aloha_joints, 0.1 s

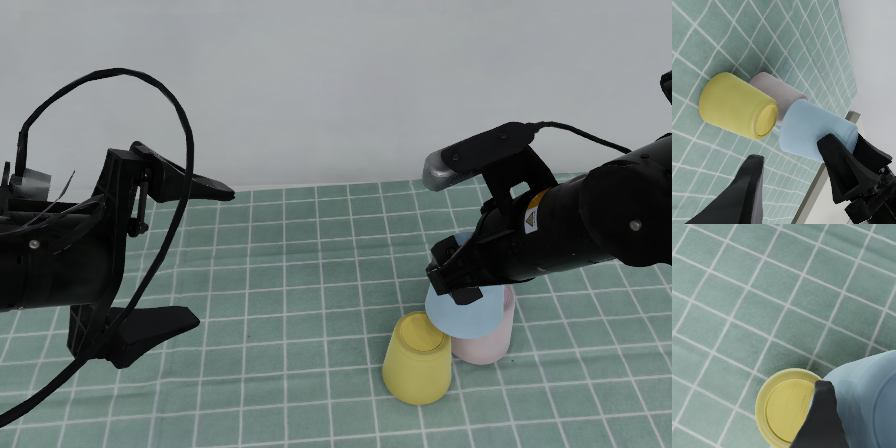R joints 30 89 -64 1 36 -2, 354 -105 168, 47 26 -85, 48 -88 0, 60. L joints -7 70 -52 -54 46 -29, 298 120 253, 48 -67 -57, 49 -34 81, 100. Camera 29 6 575, 68 2 -74, -1 -100 -3
[-0.127, 1.227, -0.914, -0.935, 0.800, -0.514, 0.99, 0.519, 1.548, -1.113, 0.017, 0.624, -0.035, 0.60]

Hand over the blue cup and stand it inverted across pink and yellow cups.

[-0.127, 1.227, -0.914, -0.935, 0.800, -0.514, 1.00, 0.519, 1.541, -1.102, 0.011, 0.593, -0.032, 0.54]
